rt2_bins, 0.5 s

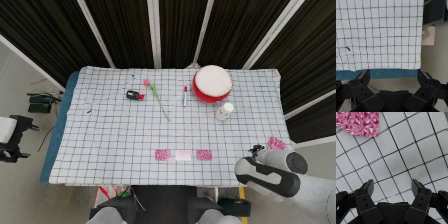R 311 -451 56, 13 -6 -99, -90 41 -15, 66. L 324 469 322, -1 -1 -100, -100 2 1, 85. Camera 234 -16 877, 37 -1 -93, 2 -100 2

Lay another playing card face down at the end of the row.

0 126 69 124 127 124 115 56 128 128 128 128 128 128 0
